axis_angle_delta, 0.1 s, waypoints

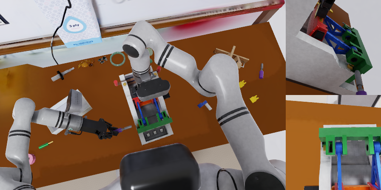R 330 -47 150, -18 -2 -98, -10 99 0, 20. L 221 96 112, -33 -79 -51, -81 -3 58, 16. Camera 118 7 975, 25 -6 -97, -22 -97 0

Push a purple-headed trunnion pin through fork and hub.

right position: 0.0 0.0 0.1; rotation: 0.41 -0.77 0.48 0.1; gripper: 0.0
left position: 0.3 -2.1 0.6; rotation: 0.37 0.93 -0.05 10.0; gripper: 0.0
